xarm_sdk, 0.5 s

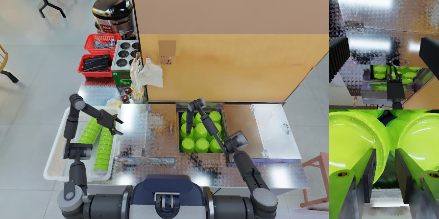R 564 -151 43, -4 -2 -100, -100 0 4, 21. L 467 290 292, 4 -47 -88, 99 10 0, 74. Camera -91 -2 1390, 54 2 -84, 1 -100 -1
right.set_servo_cartesian([563.7, -150.6, 43.3, 177.5, -1.4, -89.7])
right.set_gripper_position(241)
left.set_servo_cartesian([466.9, 290.3, 292.3, -179.8, 28.0, 95.9])
left.set_gripper_position(840)

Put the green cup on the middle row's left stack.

right.set_servo_cartesian([562.3, -176.4, 119.3, 177.9, -2.2, -89.9])
right.set_gripper_position(834)
left.set_servo_cartesian([466.6, 289.8, 290.1, -179.6, 28.0, 95.9])
left.set_gripper_position(850)
